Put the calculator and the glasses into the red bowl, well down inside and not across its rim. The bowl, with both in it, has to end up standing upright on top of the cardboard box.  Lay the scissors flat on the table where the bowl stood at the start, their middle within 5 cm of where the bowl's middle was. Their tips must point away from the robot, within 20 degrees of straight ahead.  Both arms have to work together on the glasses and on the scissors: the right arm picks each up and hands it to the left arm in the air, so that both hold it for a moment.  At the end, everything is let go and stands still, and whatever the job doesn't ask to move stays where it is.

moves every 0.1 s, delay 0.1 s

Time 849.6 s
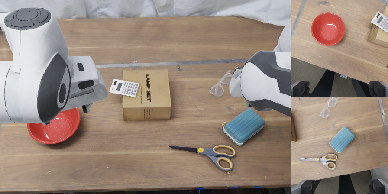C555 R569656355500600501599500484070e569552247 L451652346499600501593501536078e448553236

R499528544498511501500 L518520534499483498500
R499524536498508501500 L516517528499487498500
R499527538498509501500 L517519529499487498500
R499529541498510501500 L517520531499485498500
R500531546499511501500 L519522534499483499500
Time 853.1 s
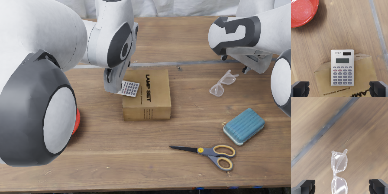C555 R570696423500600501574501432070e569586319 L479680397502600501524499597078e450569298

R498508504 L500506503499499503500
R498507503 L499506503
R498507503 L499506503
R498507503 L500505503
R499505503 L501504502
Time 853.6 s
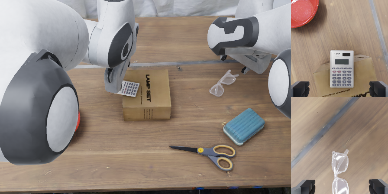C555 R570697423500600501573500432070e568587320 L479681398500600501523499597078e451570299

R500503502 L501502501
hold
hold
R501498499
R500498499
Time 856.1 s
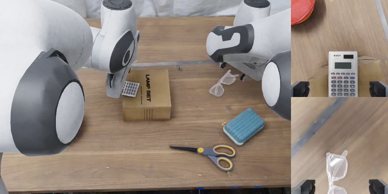C555 R571707422501600498573498431070e568592323 L479689398499600498524502597078e451573303

R500522514502498501500 L503522508
R500519514502498501500 L503518509
R500518514502498501500 L503517509
R500518514503498501500 L503516509
R500518513503498501500 L503516508
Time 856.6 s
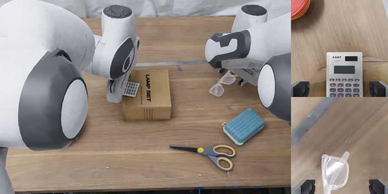C555 R571712422501600498573498432070e568595325 L479694397499600498524502597078e452575305

R500519513503498501500 L503516507
R500517513502498501500 L503516507
R499516513502498501500 L502515506
R499513513502498501500 L502514506
R499511513502498501500 L502512506
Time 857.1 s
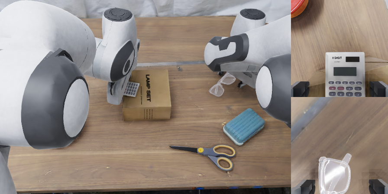C555 R571716422501600498573498432070e568597326 L479696397499600498524502597078e452576306

R499509513503498501500 L502511506
R499508512503498501500 L503510506
R499508512502498501500 L503510506
R499508511502498501500 L502509505
R499508510 L501507504
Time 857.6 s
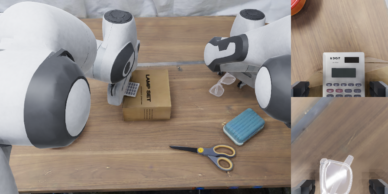C555 R571717423501600499573499432070e568599326 L479698398499600500524501597078e452577307

R500507508 L501503504
R500504505 L500501504
R500501502 L500501503
L500501503
L500501502
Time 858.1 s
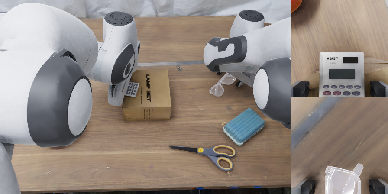C555 R571719426500600500574500433070e569601328 L479698399499600500524500597078e452578307

R500499498
R500499498
R500499498
R500499498
R500499498
R500499498
R500499498
R500499498
R500499498
R500499498
R500499498
R500499498
R500499498
R500499498500500500494 L500500499499500500494
R500499498500500500494 L500500499499500500494
R500499498500500500489 L500501499499500500489
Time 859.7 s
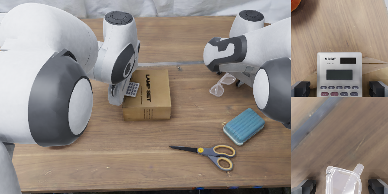C555 R571719426500600500574500433064e569601328 L480698399500600501524500597071e452578308

R500498499500500500489 L500502496499500500489
R500498499500500500489 L500501497499500500489
R500498499500500500489 L499502495499500500489
R500498499500500500489 L499501495499500500494
R501498499500500500489 L499501495499500500494
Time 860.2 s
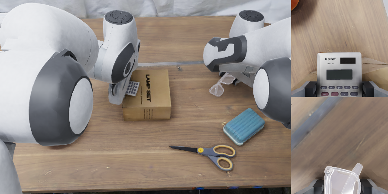C555 R571719425500600500574500433044e569601328 L480698400500600501524499597054e452579308

R501499499500500500494 L499501495499500500494
R501499499500500500494 L499501495499500500504
R502488500500500500494 L499492495
R503477501500500500504 L499483495
R500457497500502500500 L493468492499503500500
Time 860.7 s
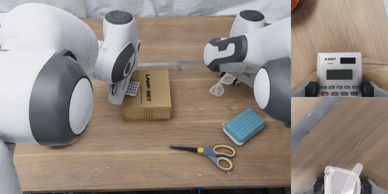C555 R571717425500600500574501433043e569598326 L480698400500600501524500597054e452578307

R496441491499504500500 L486454490499506500500
R487444480499507500500 L476456487500510499500
R479452471499510499500 L468463485501513498500
R472464465499512499500 L464473481501515498500
R478480471498509499500 L474481482501511497500
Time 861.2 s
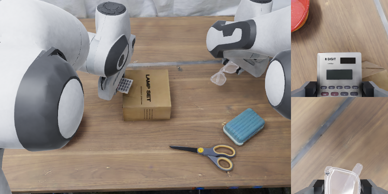C555 R568700422499600501570502429043e568588320 L473691398497600498533502594054e450574304

R478485471499510498500 L477486483501511497500
R478487471500511498500 L478488484502512497500
R475486469500513498500 L475489484503514496500
R479488476501511499500 L480488488504511496500
R478485475501511499500 L478488487504512496500
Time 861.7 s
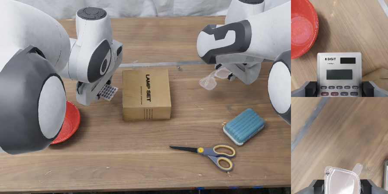C555 R558693409499600499560500420043e563577311 L460692391497600496547505588054e445571300

R477483474501512499500 L476487487504513497500
R474482471501513499500 L473488485504514497500
R479485478501511499500 L479487488504511497500
R477484476502511499500 L478487488504511497500
R477483475502512499500 L477487488504513497500
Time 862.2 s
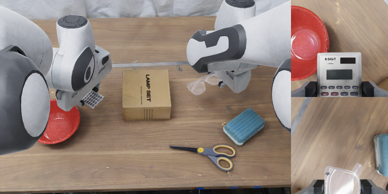C555 R550688400499600498551499414043e561571304 L451694387498600496558505581054e442569298

R474482472502513499500 L473488486505514497500
R479485478501510499500 L479487489505511497500
R478484477502511499500 L477488488505511498500
R477483476502512499500 L477489488504512498500
R474482473502513498500 L474490487504514498500
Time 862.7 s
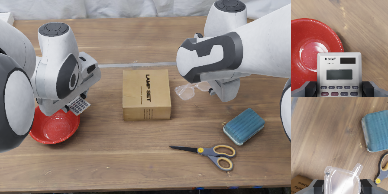C555 R541683390499600498540499408043e559565295 L441696382498600496569504572054e438568296

R479485480502510498500 L479488490504511498500
R478483479502510498500 L479490491505511498500
R479483479502511498500 L481492491505511498500
R479483478502511498500 L482493491505512498500
R483485483501508498500 L486492493505509499500
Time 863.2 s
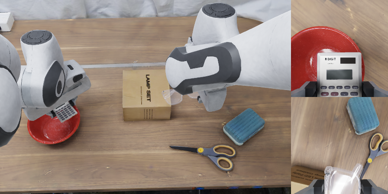C555 R532678380498600499527499404043e558560287 L432698378499600496579503561054e435567295

R485486485501507497500 L488492495505508499500
R488487488501507497500 L490492497505508499500
R489489490501506497500 L491492498504507499500
R490490492501505497500 L491492498504507499500
R492491493501504497500 L493493500505506500500
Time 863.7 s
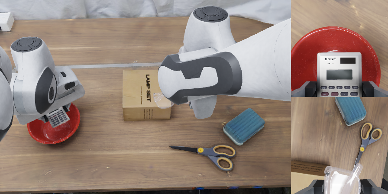C555 R526675373498600499519499402043e558558281 L428700375500600496584503555054e433567294

R494492496501503497500 L495492501505505500500
R494492497501503497500 L496492501505504500500
R494492497501503497500 L495493502504504500500
R493492497501503497500 L494493502504504500500
R492492496501503497500 L493494502504505500500
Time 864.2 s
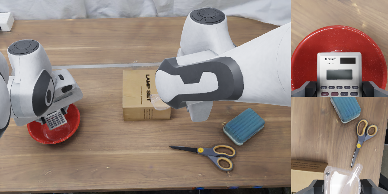C555 R524673370498600499515499401043e559557279 L426701374500600496586502552054e432567294

R493492498501503497500 L494494502504504500500
R495493500501502497500 L496493503505503500500
R497494502501501497500 L497493504505503500500
R499495503 L498493505505503500500
R499495503 L498492505504503500500
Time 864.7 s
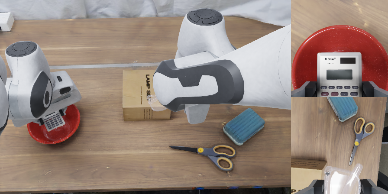C555 R523673369498600499513499401043e559556277 L425701373500600496586502550054e432567294

R499495503 L498492505504502500500
R498496503 L498493503503502499500
R498496503 L499493502
R498498503 L500494500
R499499504 L501495499
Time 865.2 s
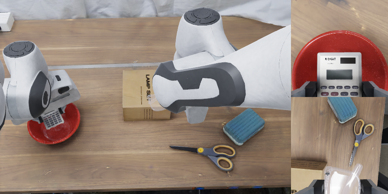C555 R523672369500600500513500401043e559556277 L424700375500600499588500548054e431567294

R499500504 L501496498
R499500503 L502497498
R500501503 L501498498
R500502502
R500503502
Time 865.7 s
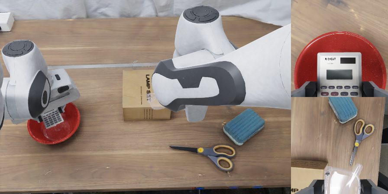C555 R522671369500600500513500401043e559556277 L424699375500600500588500548054e431566293

R500503501
R500503501
R500503501
R500503501
R500503501
R500503501
R500502502
R500501502
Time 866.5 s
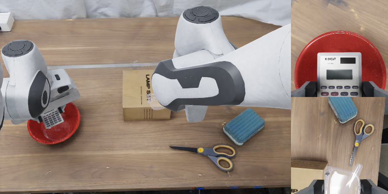C555 R522671369500600500513500401043e559556277 L424699374500600500588500548054e431566293

R500500502
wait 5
L501509501
L501517501
L501527501
L501534502
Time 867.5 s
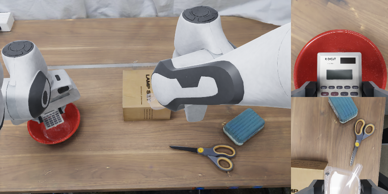C555 R522671370500600500513500401043e559556277 L425700374501600499588500548054e431567294

L500536503
L500530505
L499526507
L499522508502500502500
L498519509503500502500
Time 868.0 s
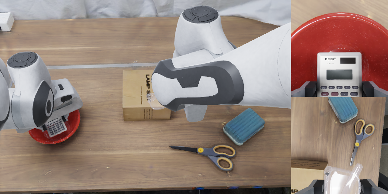C555 R522671370500600500512500401043e559556277 L425708372502600498588500548054e430570298

L498519509503500502500
L498517509502500502500
L498517508
L498517508
L498518508502500502500
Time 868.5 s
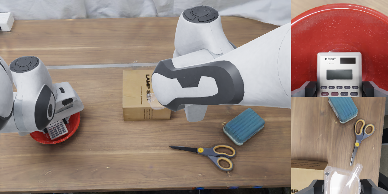C555 R522671370500600500512500401043e559556277 L426711372502600498588500548054e430572300

L498516508503500502500
L498514509503500502500
L498511509502500502500
L498510509502500502500
L498509508502500502500
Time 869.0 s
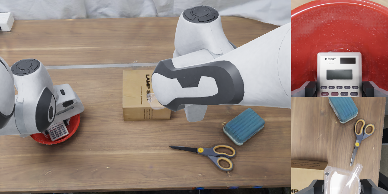C555 R522671370500600500512500401043e559556277 L426713372502600498588499548054e430573301

L498509508
L499509507
L499507505
L500504503
hold
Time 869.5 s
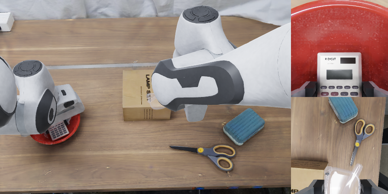C555 R522671370500600500512500401043e559556277 L425716374500600500588500548054e429575303

hold
hold
hold
L500500499500500500514
L500500499500500500513
L500500499500500500511
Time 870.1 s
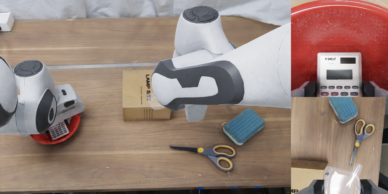C555 R522671370500600500512500401043e559556277 L425716374500600500588500548061e429575303

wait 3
L500487499
L500475499
L501451499
L502430498499499500500
L513415493496494498512
